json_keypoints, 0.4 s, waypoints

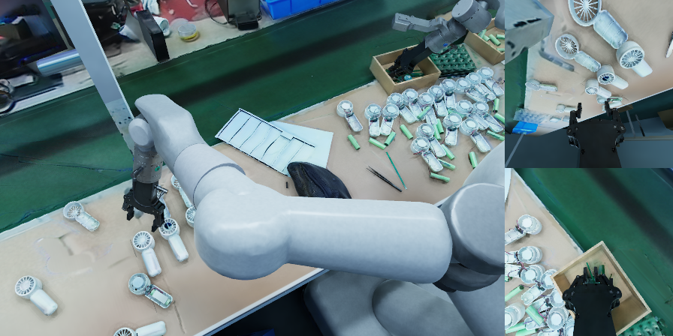R 544 -256 40, 33 40 -86, 77 -63 0, 17. L 408 608 110, -20 39 -90, -79 -60 -8, 57. Camera -8 545 903, 45 -24 -86, -48 -88 0
{"right": {"points": [504.6, -303.6, 143.3, 529.7, -244.2, 40.4, 558.3, -267.7, 40.5]}, "left": {"points": [431.0, 561.4, 217.8, 376.9, 584.4, 106.3, 438.3, 630.9, 112.9]}}

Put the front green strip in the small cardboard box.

{"right": {"points": [503.3, -303.7, 150.0, 527.8, -244.2, 47.0, 556.9, -268.3, 46.9]}, "left": {"points": [430.5, 561.0, 217.7, 376.5, 584.2, 106.1, 438.5, 631.2, 113.1]}}
